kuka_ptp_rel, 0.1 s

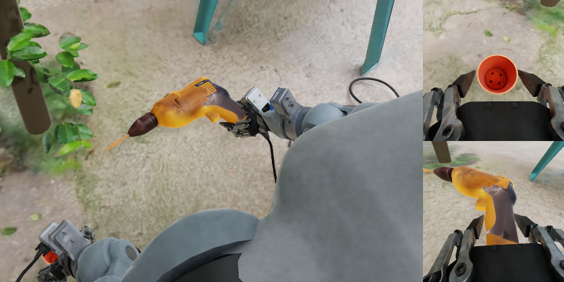R joints -36 77 -23 35 25 8 -5, 613 -75 19, 72 39 -57, 54 -83 12, 67. L joints 68 -55 1 -79 -69 2 -43, 415 396 27, 55 34 -77, 53 -85 0, 90. Camera -85 257 1084, 51 -21 -84, -38 -93 0

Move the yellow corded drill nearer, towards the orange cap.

R: GRIP(27.1)
L: PTP_REL {A1 1.29, A2 0.97, A3 -0.44, A4 -3.04, A5 -0.44, A6 0.35, A7 -1.73}
L: GRIP(89.8)
